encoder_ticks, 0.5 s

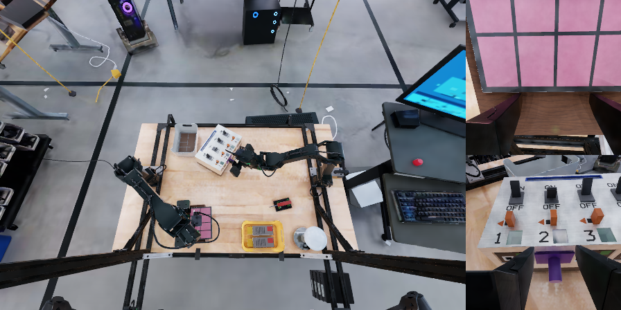R joints -4 106 59 10 21 16, 100 23 117, 41 71 -57, 87 -50 1, 39. L joints -43 103 88 -74 0 -48, -236 222 150, 0 -1 -100, -100 -8 0, 63. Camera -296 20 1054, 40 0 -91, 1 -100 0
2008,3250,2722,2161,2283,2235,39,1559,3225,3051,1202,2043,1501,63

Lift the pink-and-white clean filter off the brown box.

2008,3250,2722,2161,2283,2235,40,1559,3224,3076,1175,2042,1500,64
